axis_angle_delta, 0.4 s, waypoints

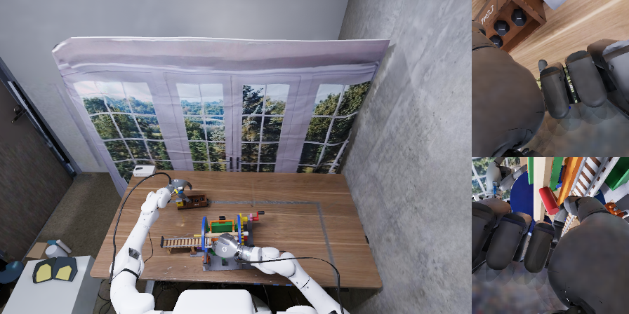R 392 31 191, 72 13 -69, -26 -86 -43, 0, tips -62 -159 218, -63 -162 221, -35 -148 128, -15 -150 123, 1 -156 117. L 727 245 116, 2 -14 -99, 99 12 0, 80, tips -69 125 221, -69 220 221, -27 155 120, -5 155 118, 13 161 109. Camera -129 -55 1312, 70 1 -71, 1 -100 -1

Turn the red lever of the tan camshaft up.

right position: 0.5 0.1 1.0; rotation: -0.18 0.76 0.62 0.2; middle: 0.0 0.0 0.0
left position: 0.0 0.0 0.0; gripper: 8.2; thumb: 0.0 0.1 0.0; index: 0.0 -0.1 0.0; middle: 0.0 0.0 0.0; little: 0.0 0.0 0.0
